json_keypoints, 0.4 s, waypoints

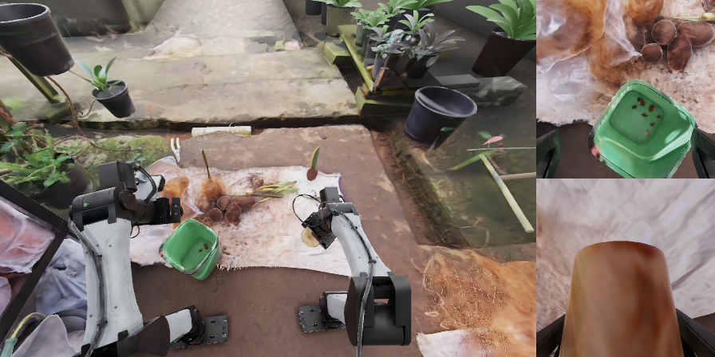R 248 -207 98, 21 18 -96, -75 -61 -27, 67. L 271 260 302, 46 -2 -89, -1 -100 1, 98. Camera -68 -32 842, 63 -4 -78, -9 -100 -3
{"right": {"points": [223.2, -228.4, 213.0, 280.8, -180.9, 109.5, 215.8, -233.7, 85.7]}, "left": {"points": [216.6, 262.3, 408.8, 270.7, 201.3, 302.8, 271.7, 319.5, 301.2]}}

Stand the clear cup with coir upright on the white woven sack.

{"right": {"points": [243.2, -240.4, 204.4, 286.9, -169.1, 108.7, 208.9, -193.3, 91.5]}}
